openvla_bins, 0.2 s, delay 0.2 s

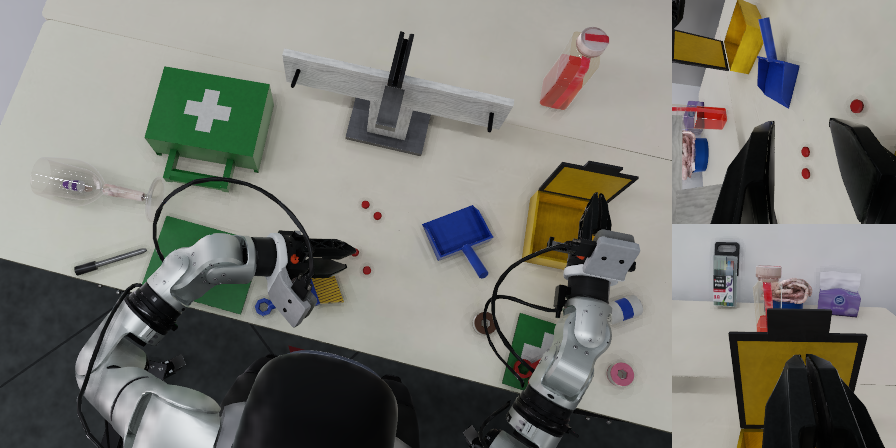R 335 -28 832, 20 -95 25, 98 19 -5, 0. L 8 47 872, 89 5 45, -38 62 69, 30. Camera 940, 0 -26 -97

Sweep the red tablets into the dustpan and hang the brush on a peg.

128 128 128 128 128 128 0 125 134 129 151 114 165 90
